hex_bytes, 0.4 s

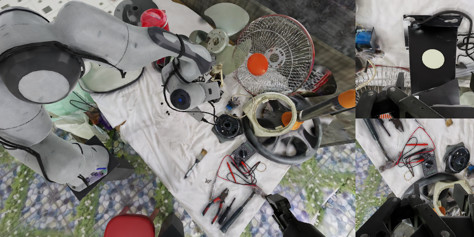R 255 514 -86, 7 94 33, -38 -28 88, 50. L 155 765 394, 43 76 49, -75 1 66, 88. Camera 875, 0 95 30, 100 0 0

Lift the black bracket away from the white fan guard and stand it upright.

83E930937794A13AF46DF7AB80A8D3800800800000
